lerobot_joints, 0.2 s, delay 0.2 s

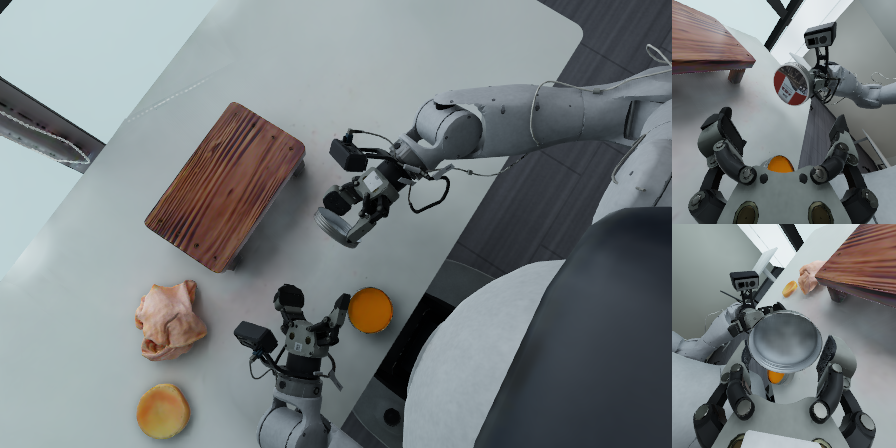R joints -96 -34 71 -113 -6 -31 27, 307 -97 180, 29 93 -21, 65 -36 -67, 94. L joints 108 -90 -87 -107 29 -52 -49, 280 13 175, 38 -92 0, -68 -28 68, 121. Camera 249 3 917, 8 -13 -99, -85 -53 0
{"right_j1.pos": -95.8, "right_j2.pos": -34.0, "right_j3.pos": 70.7, "right_j4.pos": -113.1, "right_j5.pos": -6.1, "right_j6.pos": -31.1, "right_j7.pos": 26.9, "right_grip.pos": 78, "left_j1.pos": 108.0, "left_j2.pos": -89.8, "left_j3.pos": -87.5, "left_j4.pos": -106.6, "left_j5.pos": 29.1, "left_j6.pos": -52.4, "left_j7.pos": -48.7, "left_grip.pos": 100}

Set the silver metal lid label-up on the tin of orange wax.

{"right_j1.pos": -95.6, "right_j2.pos": -34.1, "right_j3.pos": 70.7, "right_j4.pos": -113.3, "right_j5.pos": -6.0, "right_j6.pos": -31.1, "right_j7.pos": 26.9, "right_grip.pos": 65, "left_j1.pos": 108.0, "left_j2.pos": -89.8, "left_j3.pos": -87.4, "left_j4.pos": -106.6, "left_j5.pos": 29.0, "left_j6.pos": -52.4, "left_j7.pos": -48.7, "left_grip.pos": 100}
